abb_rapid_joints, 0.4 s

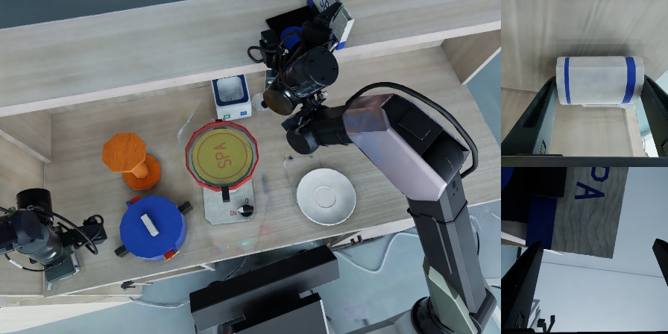R joints 27 123 -82 -81 -77 -127, 514 -288 329, 62 -79 -6, 14 4 99, 86. L joints 1 120 -67 23 13 82, 337 379 28, -5 21 -98, -99 -15 2, 62. Camera 140 0 792, 34 -12 -93, -32 -95 0
T_ROB_R: MoveAbsJ [27.0,123.2,-81.9,-81.4,-77.0,-126.6], vmax, fine, tool0;
T_ROB_R: g_MoveTo 86.0;
T_ROB_L: MoveAbsJ [0.8,120.5,-66.6,22.8,12.6,82.2], vmax, fine, tool0;
T_ROB_L: g_MoveTo 62.2;

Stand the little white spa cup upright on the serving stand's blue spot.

T_ROB_R: MoveAbsJ [31.1,113.5,-82.6,-42.2,-76.0,-92.3], vmax, fine, tool0;
T_ROB_R: g_MoveTo 85.8;
T_ROB_L: MoveAbsJ [0.3,119.0,-67.9,25.6,12.3,81.3], vmax, fine, tool0;
T_ROB_L: g_MoveTo 50.5;
